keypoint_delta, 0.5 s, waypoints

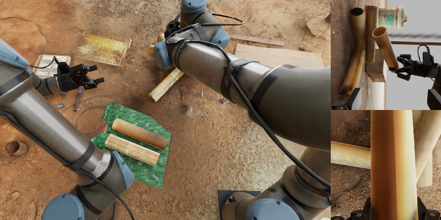R 86 643 554, 2 99 16, 47 -15 87, 56. L -303 653 485, 95 0 32, 0 -100 0, 87. Camera 825, -1 91 42, 100 2 0

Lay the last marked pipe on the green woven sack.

R509462525404451476378503394 L500500500500500500500500500
